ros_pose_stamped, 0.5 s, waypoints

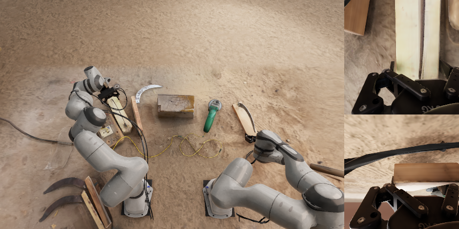R 373 -520 45, 72 15 -67, -21 98 0, 82. L 642 510 26, -17 -23 -96, -53 84 -11, 88. Camera -136 10 1220, 49 2 -87, 1 -100 -2
right_pose: {position: {x: 0.3734, y: -0.5197, z: 0.0446}, orientation: {x: -0.095, y: 0.910, z: 0.040, w: 0.402}}
right_gripper: {position: 0.0817}
left_pose: {position: {x: 0.6421, y: 0.5105, z: 0.0262}, orientation: {x: 0.268, y: -0.953, z: 0.088, w: 0.113}}
left_gripper: {position: 0.0876}

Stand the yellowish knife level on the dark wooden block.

right_pose: {position: {x: 0.3705, y: -0.5188, z: 0.0169}, orientation: {x: -0.096, y: 0.901, z: 0.042, w: 0.421}}
right_gripper: {position: 0.0876}
left_pose: {position: {x: 0.6399, y: 0.5114, z: 0.0115}, orientation: {x: 0.274, y: -0.953, z: 0.034, w: 0.128}}
